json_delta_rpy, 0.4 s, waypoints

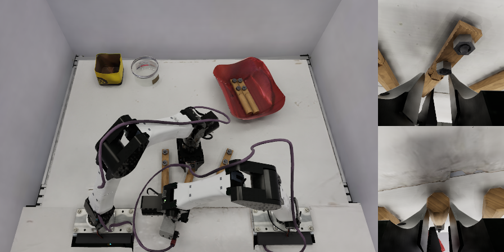R 96 30 18, 25 -8 -96, 29 96 -1, 27. L 185 11 41, -4 4 -100, 11 -99 -5, 37. Camera -164 18 978, 49 0 -87, -1 -100 0

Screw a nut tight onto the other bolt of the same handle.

{"right": {"rotation": {"roll": 0.0, "pitch": 0.0, "yaw": 0.1}, "grip": 0.00}, "left": {"position": {"x": 9.3, "y": -7.1, "z": 8.3}, "rotation": {"roll": -1.3, "pitch": -2.0, "yaw": 52.9}, "grip": 0.42}}
